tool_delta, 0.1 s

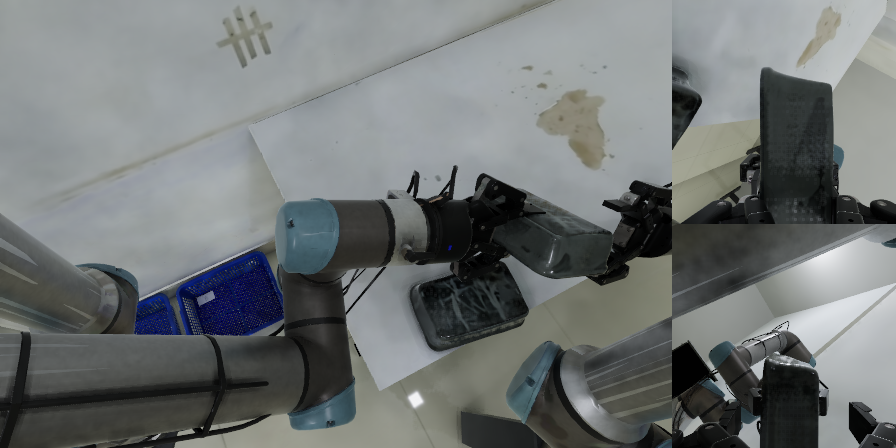R 325 465 182, -90 -38 -22, 16 -76 63, 88. L 233 453 193, 93 34 16, 16 -75 64, 44. Camera 657, -3 91 41, 100 3 0

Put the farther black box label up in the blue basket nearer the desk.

R503505488500500500500 L500500500500500500460
